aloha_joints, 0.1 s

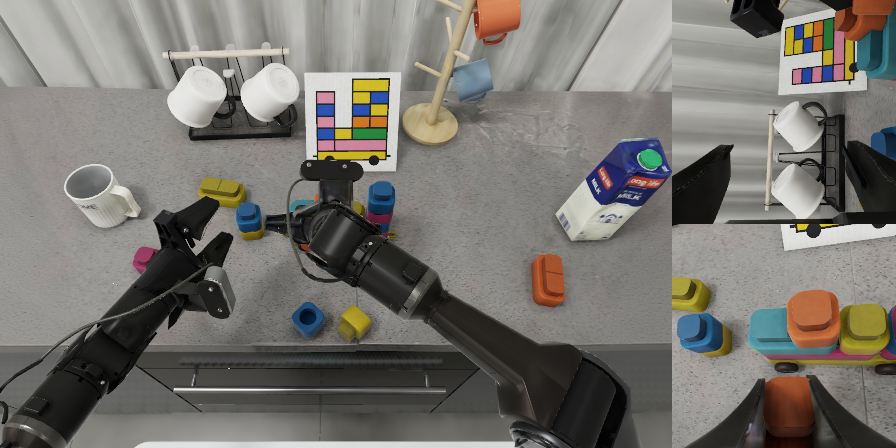R joints 51 105 -104 -27 63 62, 355 26 158, 63 15 -77, 2 -98 -18, 25. L joints -17 59 -34 39 -20 45, 326 168 195, 90 -42 -11, -15 -7 -99, 64. Camera -3 5 697, 55 -1 -84, 0 -100 1
[-0.298, 1.036, -0.591, 0.681, -0.348, 0.786, 0.65, 0.885, 1.838, -1.818, -0.474, 1.101, 1.078, 0.25]

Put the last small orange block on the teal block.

[-0.278, 1.006, -0.584, 0.625, -0.267, 0.635, 0.65, 0.944, 1.887, -1.894, -0.713, 1.166, 1.170, 0.00]
